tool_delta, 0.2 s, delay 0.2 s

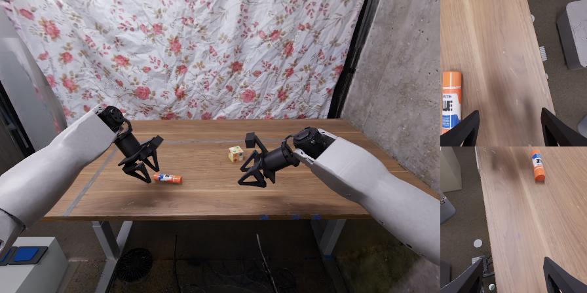R 70 413 511, -77 62 17, 21 -1 98, 57. L -218 440 549, 49 87 -11, -21 -1 -98, 58. Base. Camera 549, 0 52 85, 100 0 0

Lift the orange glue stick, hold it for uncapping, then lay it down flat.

R500500500500500500501 L500500500500500500501 B520500500
